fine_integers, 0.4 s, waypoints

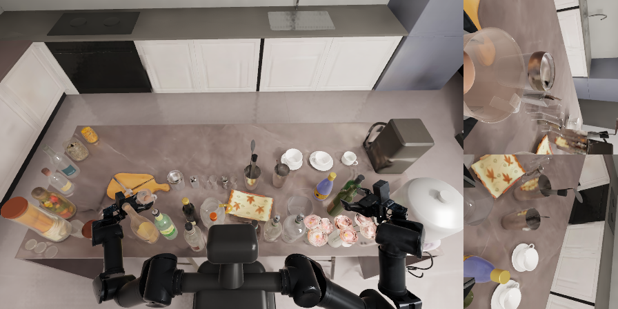R 332 -492 352, 70 45 -56, 52 -85 -4, 93. L 440 447 103, 61 -72 -34, -76 -65 1, 68. Camera -100 -13 1297, 57 1 -82, 0 -100 -1
33229,-49167,35228,-24560,-6653,-12898,9257,44031,44733,10285,20333,-9254,14225,6776

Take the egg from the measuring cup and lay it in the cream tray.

41220,-43679,45319,-23741,-7118,-13415,7401,44412,45385,19619,20401,-9472,14516,5668
